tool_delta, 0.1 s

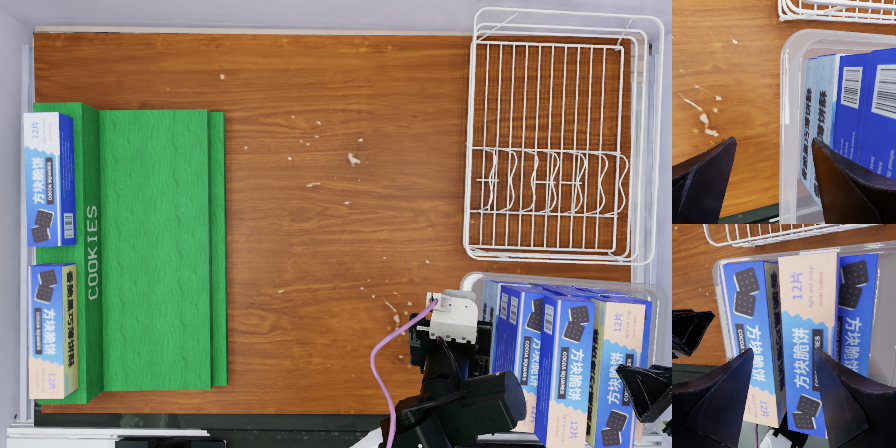R 397 667 -198, -19 79 58, 95 30 -10, 50. L 182 806 -179, 26 79 55, 96 -27 -7, 60. Camera 971, 0 100 -2, 100 0 0

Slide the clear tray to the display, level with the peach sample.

R501500490504500498501 L488507501500498500499
